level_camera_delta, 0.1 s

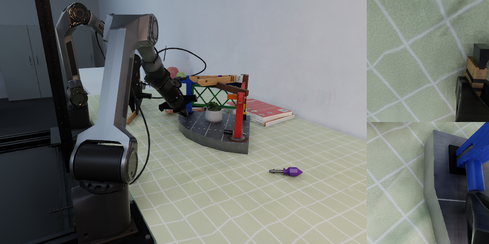R 9 287 888, 41 72 56, 91 -34 -23, 0. L -205 320 1008, 0 100 0, 100 0 -9, 9. Camera 337, 0 34 94, 100 0 0

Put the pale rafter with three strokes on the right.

R497495488502500499500 L511470493500500497491
